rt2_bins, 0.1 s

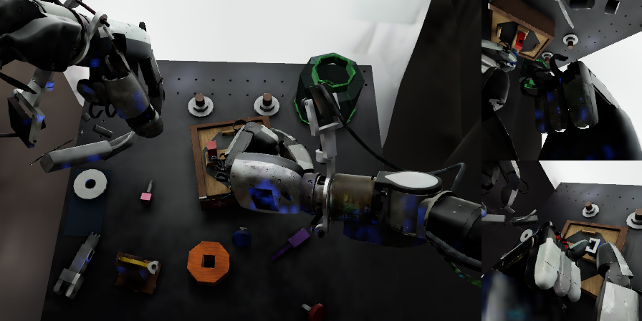R 517 -49 87, 58 7 -81, 14 -99 2, 11, tips 41 88 64, 42 51 69, 23 74 2, 36 73 -13, 47 71 -29. L 500 87 173, -35 -71 -61, 84 6 -55, 24, tips 34 -96 76, 32 -45 78, 25 -73 17, 41 -70 5, 56 -67 -8. Camera 165 -14 701, 46 -1 -89, -2 -100 0

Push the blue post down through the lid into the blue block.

0 128 128 127 128 128 128 255 128 128 128 128 128 128 128 128 128 128 128 128 128 128 128 128 128 128 128 128 128 182 128 128 128 128 128 128 128 128 128 128 128 128 128 128 128
